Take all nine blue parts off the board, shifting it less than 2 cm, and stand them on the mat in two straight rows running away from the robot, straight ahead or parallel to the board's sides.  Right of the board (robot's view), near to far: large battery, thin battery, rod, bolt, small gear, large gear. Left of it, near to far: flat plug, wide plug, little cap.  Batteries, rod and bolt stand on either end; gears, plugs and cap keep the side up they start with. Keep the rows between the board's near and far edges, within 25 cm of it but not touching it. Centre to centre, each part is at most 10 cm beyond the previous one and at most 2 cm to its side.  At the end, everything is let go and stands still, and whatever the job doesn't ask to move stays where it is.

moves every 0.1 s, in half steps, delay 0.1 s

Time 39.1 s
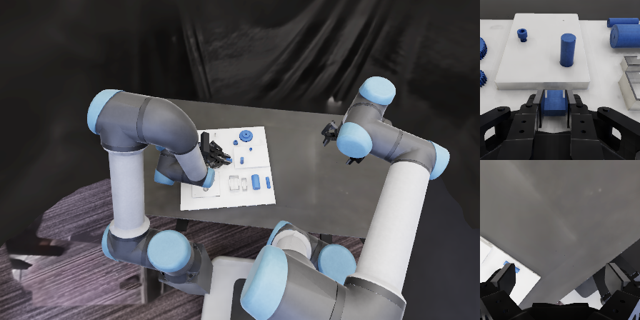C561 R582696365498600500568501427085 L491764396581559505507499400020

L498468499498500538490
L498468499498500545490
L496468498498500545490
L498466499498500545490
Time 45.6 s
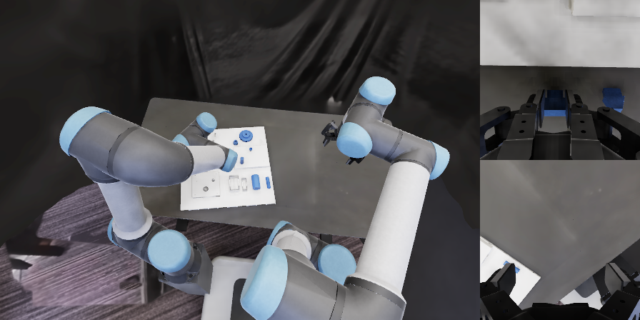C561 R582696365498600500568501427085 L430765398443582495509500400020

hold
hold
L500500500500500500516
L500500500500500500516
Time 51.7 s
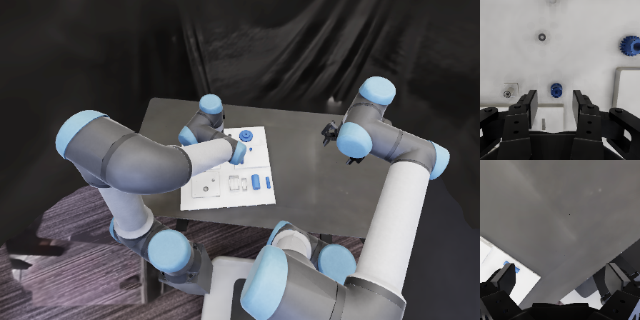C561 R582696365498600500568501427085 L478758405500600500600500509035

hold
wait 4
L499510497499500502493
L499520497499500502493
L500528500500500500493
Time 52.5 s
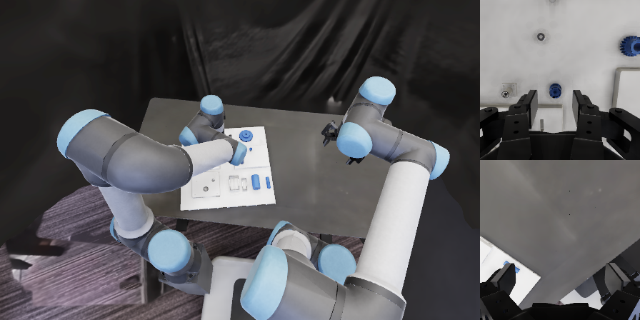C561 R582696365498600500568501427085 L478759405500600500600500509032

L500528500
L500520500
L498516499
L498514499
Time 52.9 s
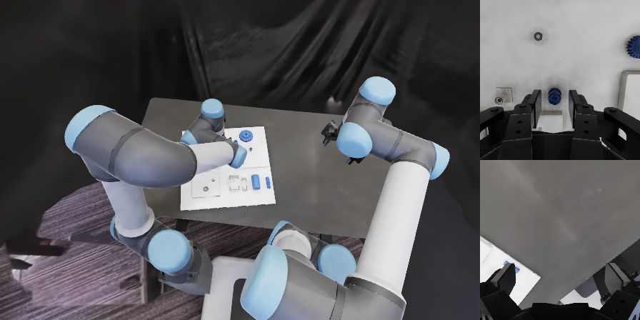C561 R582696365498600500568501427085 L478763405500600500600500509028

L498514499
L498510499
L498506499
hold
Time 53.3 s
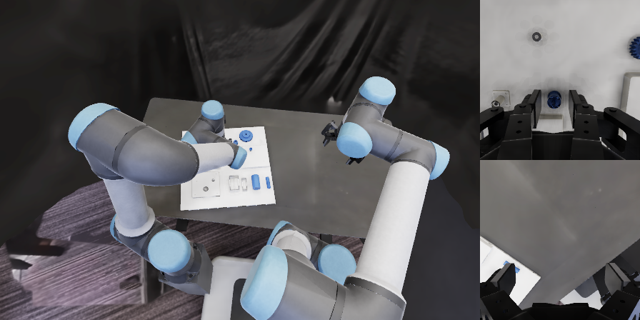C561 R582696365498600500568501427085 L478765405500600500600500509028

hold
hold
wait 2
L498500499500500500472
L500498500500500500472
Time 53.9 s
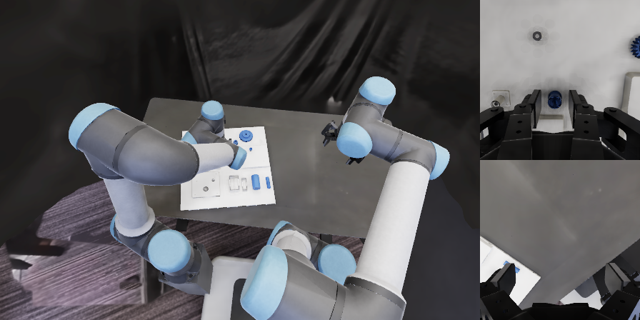C561 R582696365498600500568501427085 L478766405500600500600500509028

L500498500500500500472
L500498500500500500487
L500488500500500500488
L500480500500500500488
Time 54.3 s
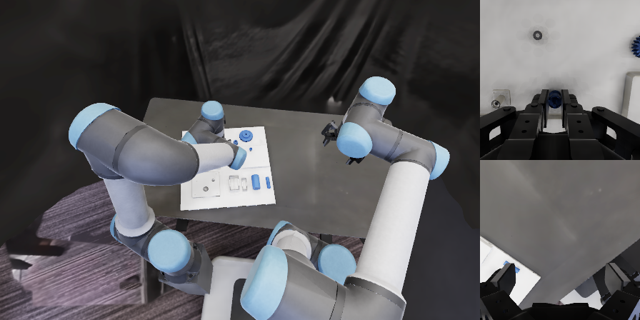C561 R582696365498600500568501427085 L478765405500600500600500509013

L502472501
L501470503
L501468503
L501468503
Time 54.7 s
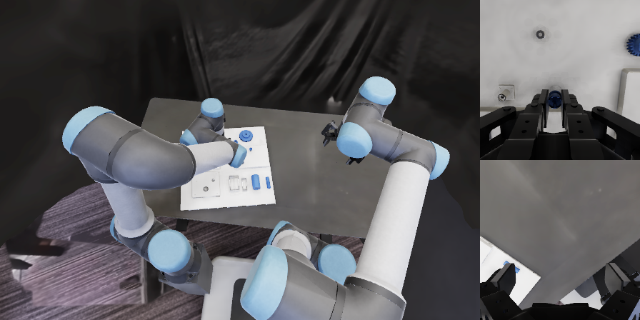C561 R582696365498600500568501427085 L478761405500600500600500509013

L504478502
L503488504
L503496504
L503496504
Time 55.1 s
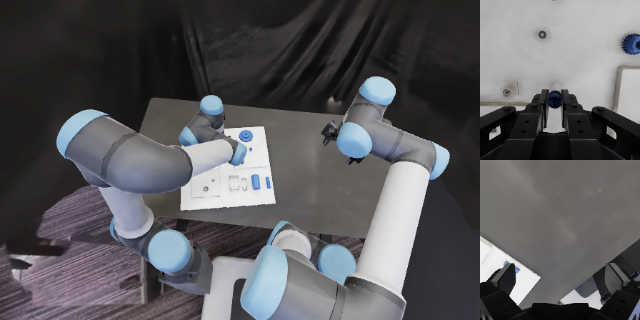C561 R582696365498600500568501427085 L478758405500600500600500509013

L504496502
L504496502
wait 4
L480502507
L423504524
L350510541
L290514543
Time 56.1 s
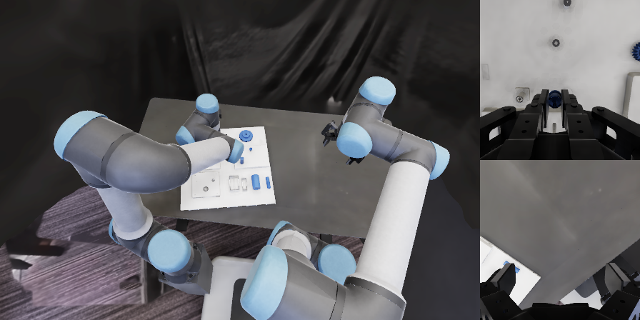C561 R582696365498600500568501427085 L470758408500600500600500509013

L270516529
L289514510
L354510500
L431508497
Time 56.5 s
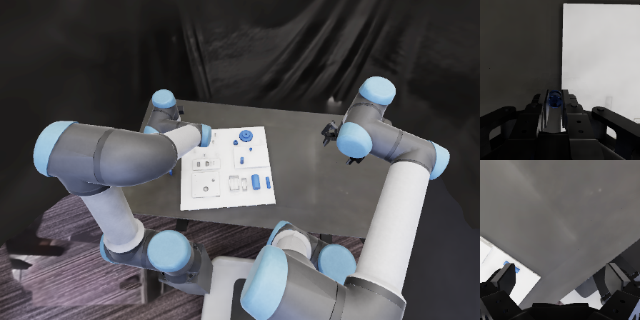C561 R582696365498600500568501427085 L433760412500600500600500509013

L482504499
L498504499
L498504499
L498504499
L498504499
hold
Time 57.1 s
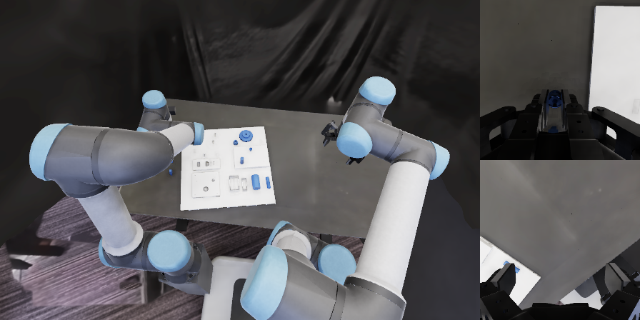C561 R582696365498600500568501427085 L427761412500600500600500509013

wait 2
L498508499
L498516499
L499520497
L499522497
L499520497
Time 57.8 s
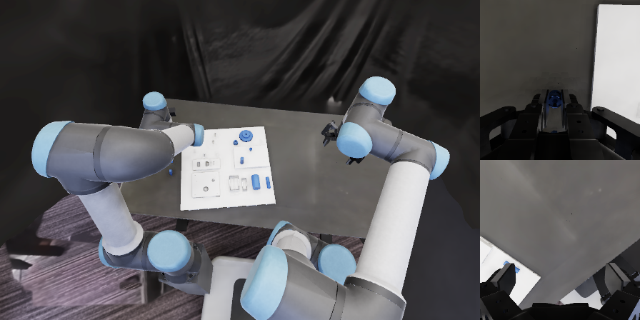C561 R582696365498600500568501427085 L427763412500600500600500509013

L501520498
L501514498
L501510498
L501504498
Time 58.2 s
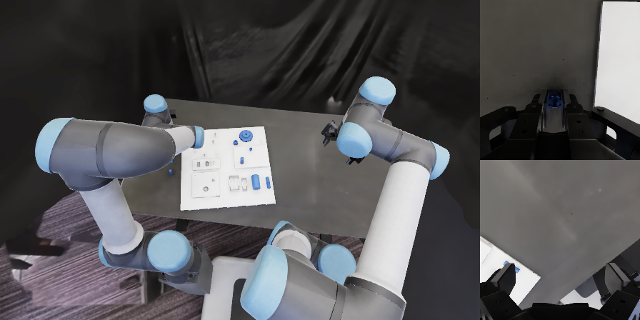C561 R582696365498600500568501427085 L427766412500600500600500509013

hold
hold
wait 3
L500500500500500500516
L500500500500500500516
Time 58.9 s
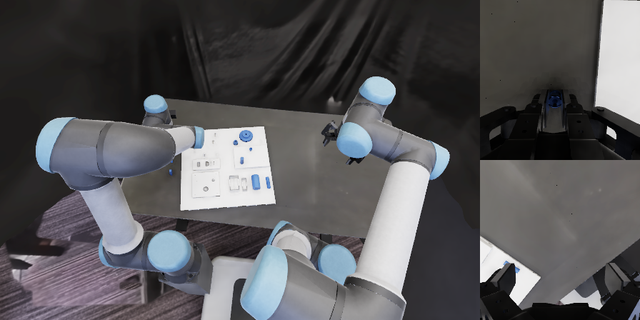C561 R582696365498600500568501427085 L427767412500600500600500509013

L500490500500500500516
L500482500500500500508
L500474500
L501472503
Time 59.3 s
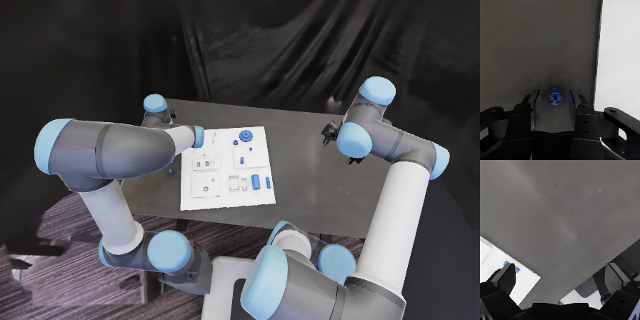C561 R582696365498600500568501427085 L427765411500600500600500509028

L501470503
L500468504
L500478504
L502486505
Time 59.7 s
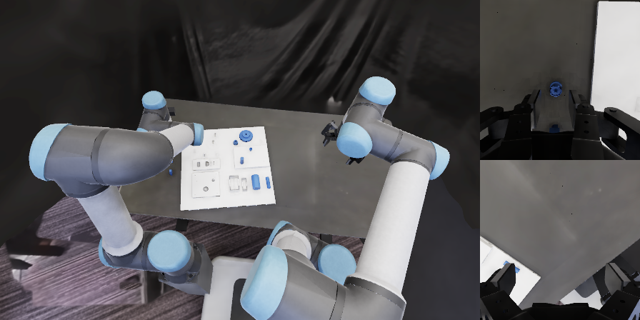C561 R582696365498600500568501427085 L427761411500600500600500509028

L500494504
L500494504
L500496504
L500496504
L501496503
hold
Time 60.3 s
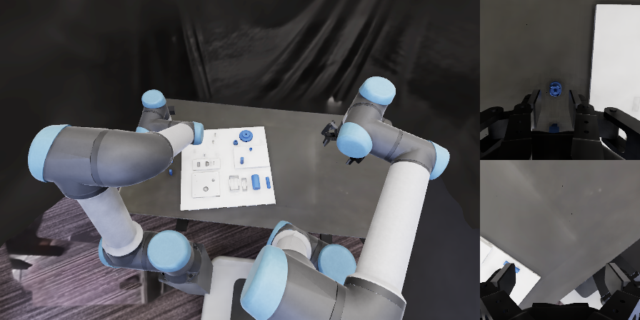C561 R582696365498600500568501427085 L427760412500600500600500509028

hold
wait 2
L475470484
L420408443
L377354396
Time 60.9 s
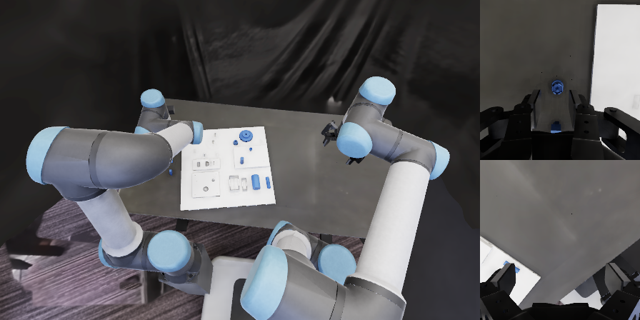C561 R582696365498600500568501427085 L425757410500600500600500509028

L388364391
L441428436
L484482480
L499504497
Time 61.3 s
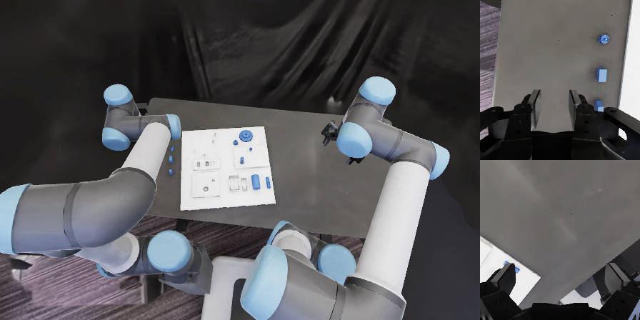C561 R582696365498600500568501427085 L409737395500600500600500509028

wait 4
R499502502
R500508509501498498500
R497518519504494497500
R495530529505490496500
R491542538507488495500
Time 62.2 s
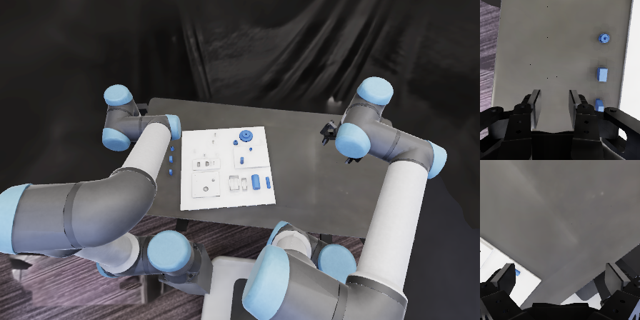C561 R581698367500600502569502428085 L409737395500600500600500509028

R487550545508484493500
R481558551509482491500
R475564555509480491500
R466572554512478491500
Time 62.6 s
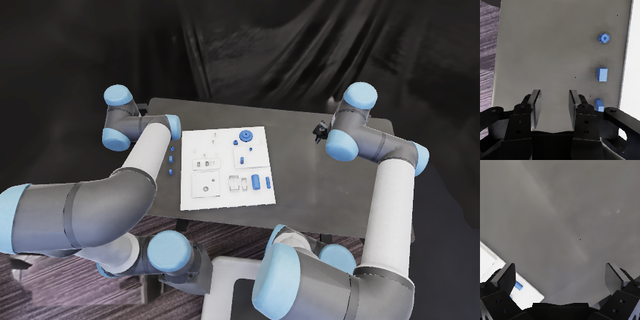C561 R579707375504600508576502435085 L409737395500600500600500509028

R458576552514476492500
R448580549515474490500
R441580545515474490500
R432582536517472489500
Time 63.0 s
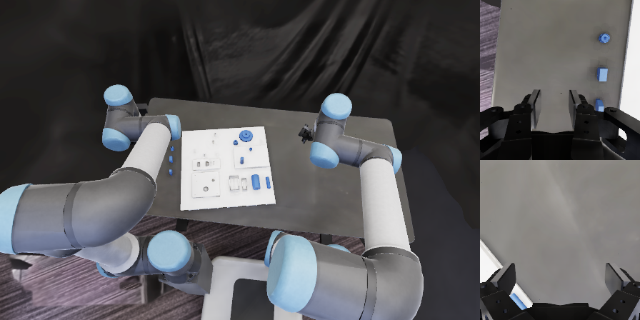C561 R571720385508598517585503447085 L409737395500600500600500509028

R427580529519472490500
R421580519518472492500
R418574508518472492500
R416570495518472492500
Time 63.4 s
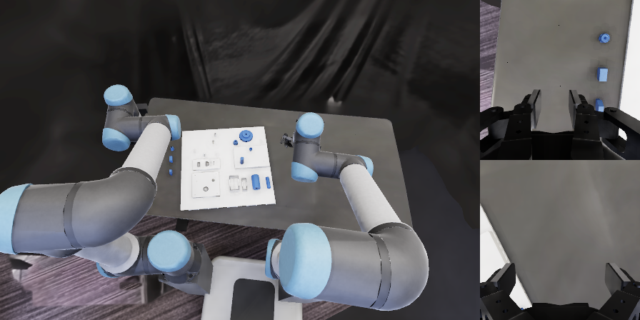C561 R558734390509595531593503463085 L409737395500600500600500509028

R416564484520472493500
R416558475519474494500
R419550465519474494500
R424542459519474494500
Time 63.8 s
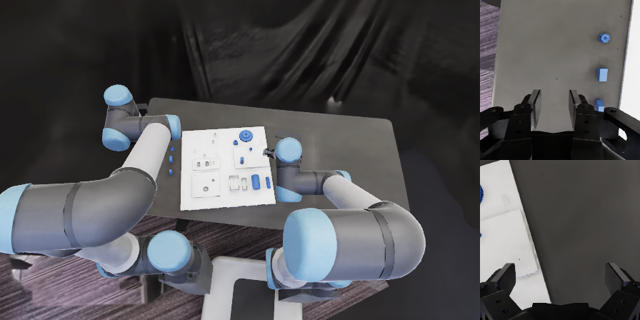C561 R543745387507590544598502480085 L409737395500600500600500509028

R430536453518474496500
R437528448517476498500
R443522446515480497500
R452516446515482497500
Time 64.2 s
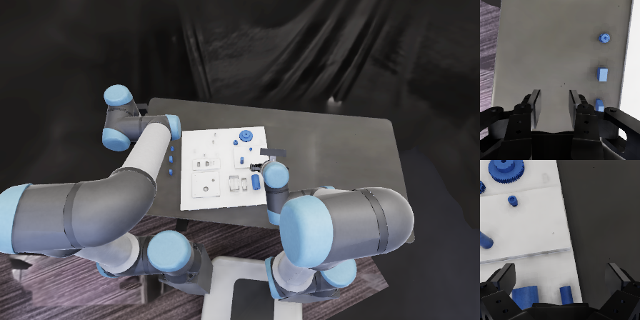C561 R530751379501584555600502495085 L409737395500600500600500509028

R459512450513484498500
R467508452512484500500
R473504458509486500500
R479502463507490499500
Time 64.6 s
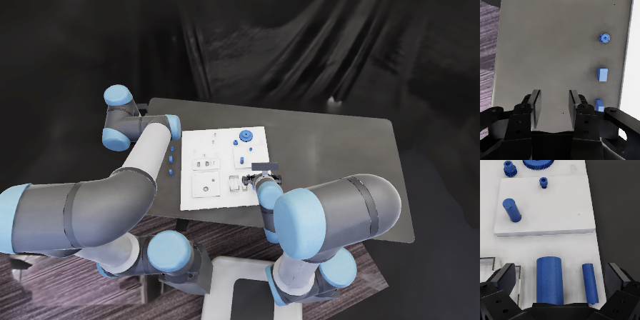C561 R523752370496579561600501506085 L409737395500600500600500509028

R485502474505492498500
R489502483
R496502491
R499500497
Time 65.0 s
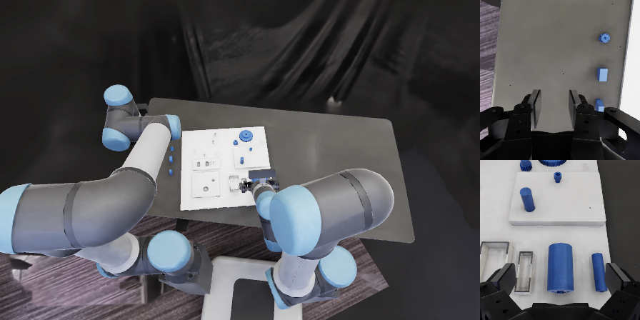C561 R520753366494577564599500510085 L409737395500600500600500509028

R501500498
hold
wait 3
R501510503502500501460
R502520505502502501460
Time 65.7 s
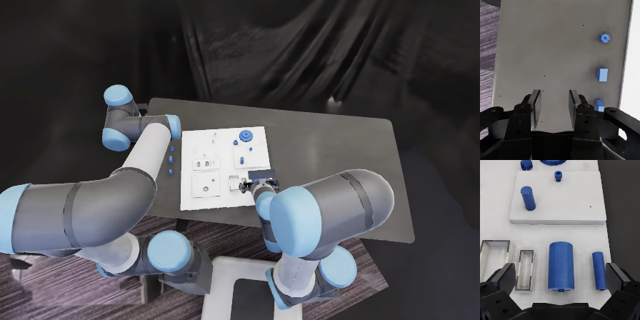C561 R520753366494577564599500510084 L409737395500600500600500509028

R501528507500502500460
R500526509498502499473
R500526509500500500489
R499526511
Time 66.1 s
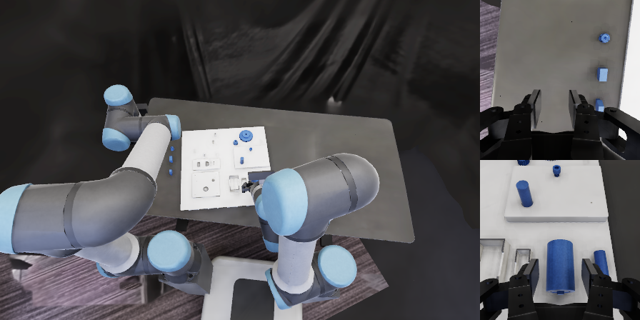C561 R520757367494577564600500509041 L409737395500600500600500509028

R499526511
R499526511
R500524509
R500520509
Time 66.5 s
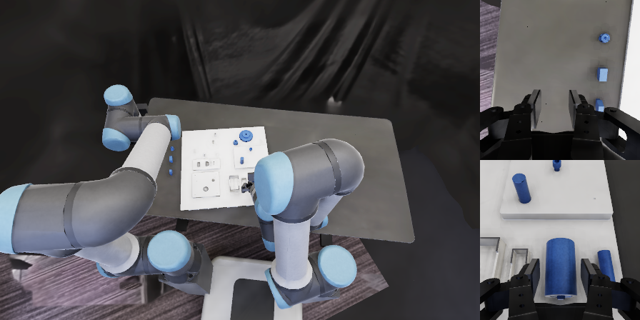C561 R520761369494576564600500510040 L409737395500600500600500509028

R499514506
R499510506
R500506504
R501502503
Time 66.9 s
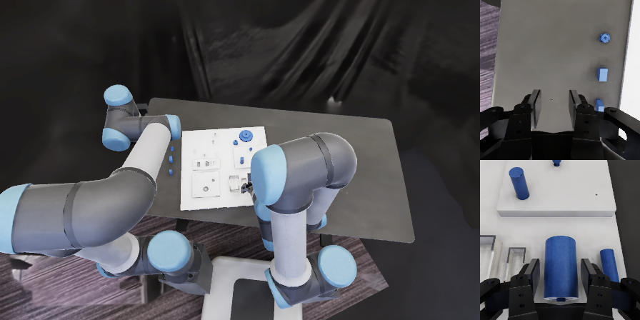C561 R520764369494576564600500510040 L409737395500600500600500509028

hold
hold
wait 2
R499500502500500500460
R499500502500500500460
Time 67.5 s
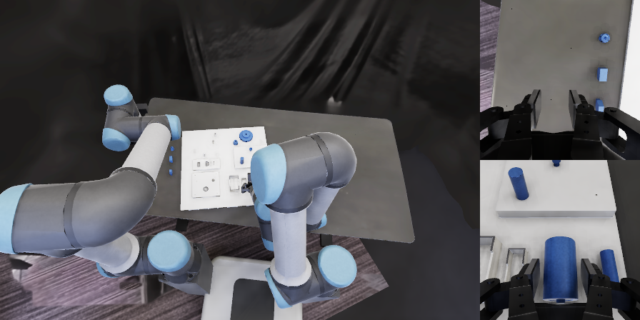C561 R520764370494576564600500510039 L409737395500600500600500509028

R500500500500500500462
R500500500498500499469
R500500500498500499469
R500500500500500500469
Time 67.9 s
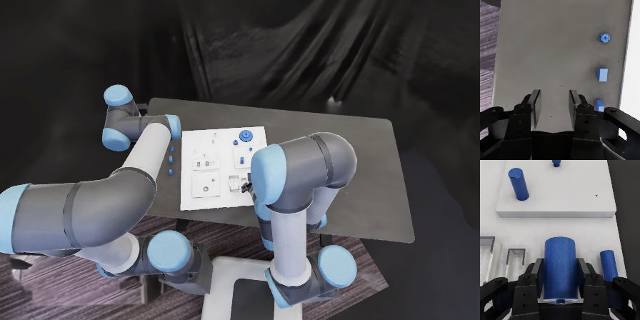C561 R520764370494576564600500510031 L409737395500600500600500509028

R501490498496500500490
R499478497489500499490
R499468497474500497490
R499468497462500498490
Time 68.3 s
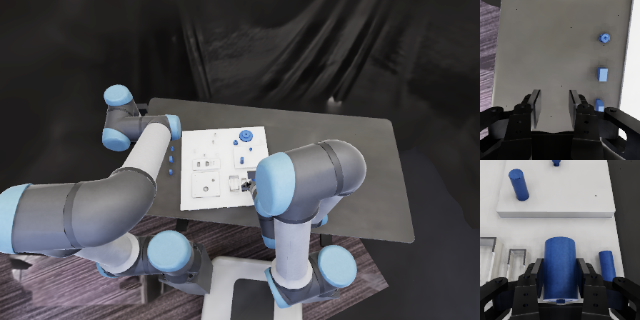C561 R520762369495580560600500510031 L409737395500600500600500509028

R500464500456500497490
R500464500456500497490
R500462500456500497490
R501464498456500497490
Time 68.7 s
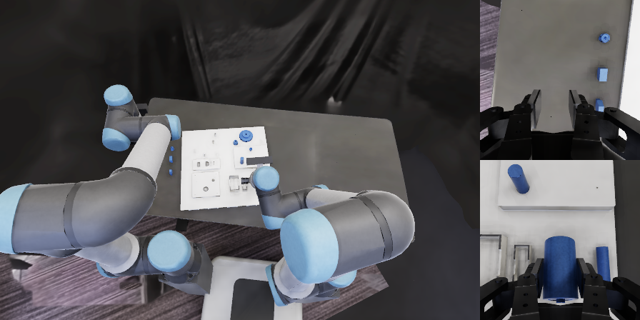C561 R520757369496593536600500510031 L409737395500600500600500509028

R500474500472500496490
R501486503489500499490
R501496503
R501496503
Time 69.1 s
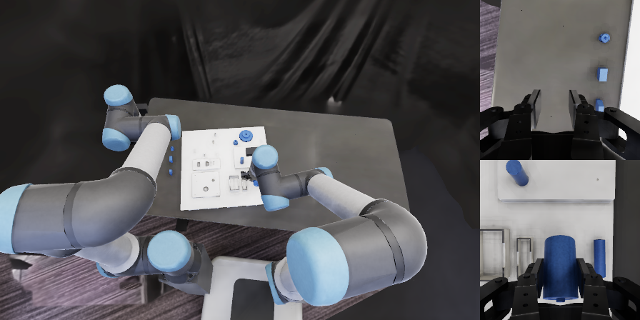C561 R520753369498598521600500510031 L409737395500600500600500509028

hold
hold
R513498498491500500490
R523498495480500498490
R532498495476500498490
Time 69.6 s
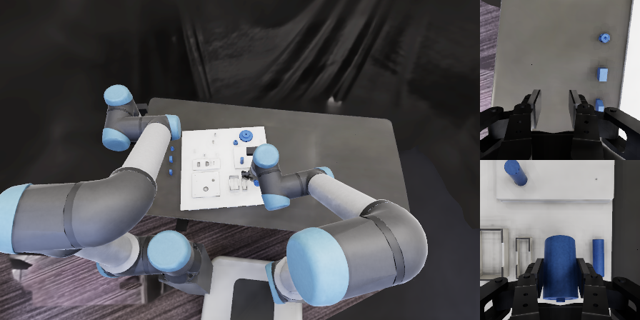C561 R521753368498598518600500510031 L409737395500600500600500509028

R531498497476500498490
R533498498476500498490
R531498497476500498490
R531500497476500498490
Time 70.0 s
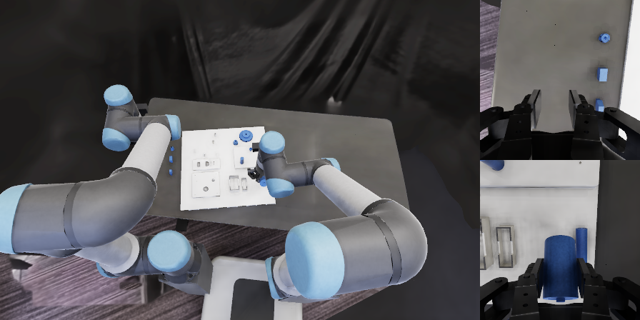C561 R527753367499600503600500510031 L409737395500600500600500509028

R531502497474500497490
R533502498474500497490
R532502495474500497490
R534502496476500498490
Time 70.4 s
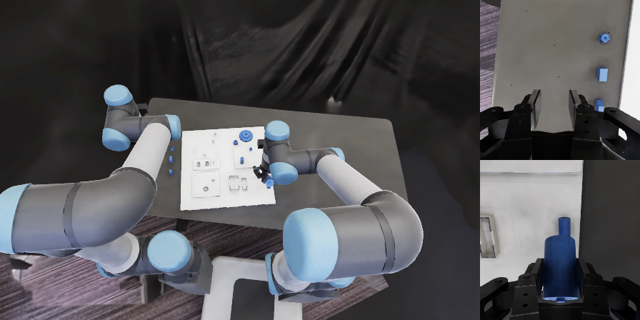C561 R533753367501599487600500510031 L409737395500600500600500509028

R532502495476500498490
R533502498474500497490
R532502495474500497490
R533504498474500497490
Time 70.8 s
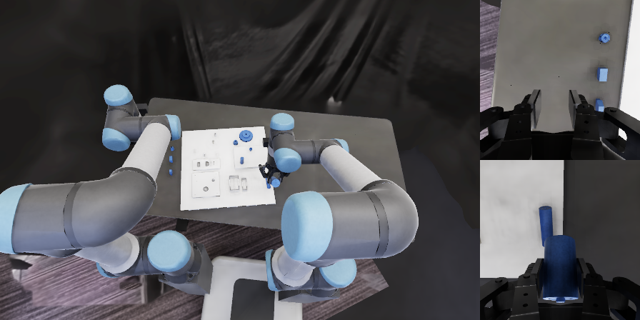C561 R539753366502596472600501510031 L409737395500600500600500509028

R534504496476502498490
R533504498474500497490
R532502495475500496490
R532502495474500497490
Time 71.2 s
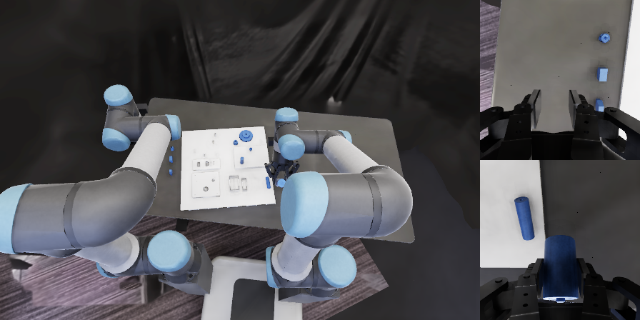C561 R545754365503590457600501509031 L409737395500600500600500509028

R534502496474500497490
R534502496476500498490
R533502498474500497490
R534502496474500497490
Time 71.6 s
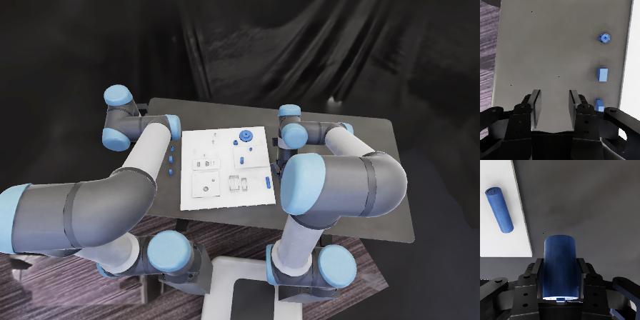C561 R550754364505582444600500509031 L409737395500600500600500509028

R533502498474500497490
R532506495476500498490
R531510497474502497490
R530512496474500497490
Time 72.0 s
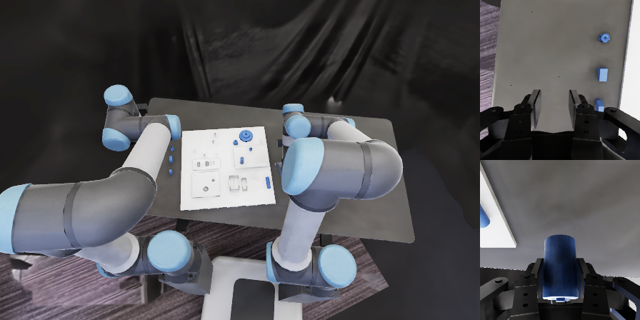C561 R556754363506573431600500509031 L409737395500600500600500509028

R522520498483500498490
R513526498489500499490
R507532499
R505526498
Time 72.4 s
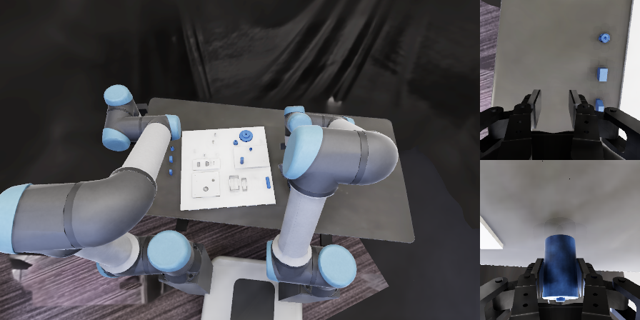C561 R559758363507565425600500509031 L409737395500600500600500509028

R504522500
R503514499
R501510498
R501506498
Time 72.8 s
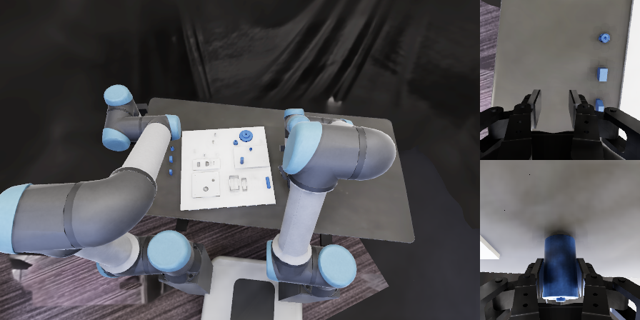C561 R560761363507565424600500509031 L409737395500600500600500509028

R501504498
hold
hold
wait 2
R499500497497500501514
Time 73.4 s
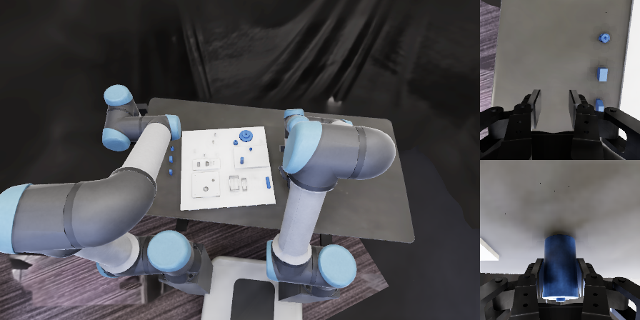C561 R560762363507565424600500509031 L409737395500600500600500509028

R499500497499500502510
R500494500515500501510
R501486503533500502500
R500478504544500503500
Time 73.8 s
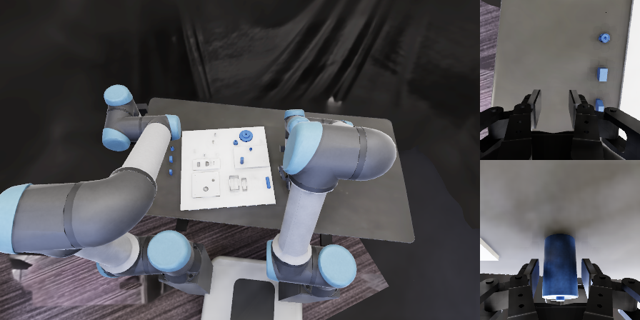C561 R560761363506568427600500509041 L409737395500600500600500509028

R498478504545498506500
R498478504545498506500
R498478504545498504500
R500476504545500504500
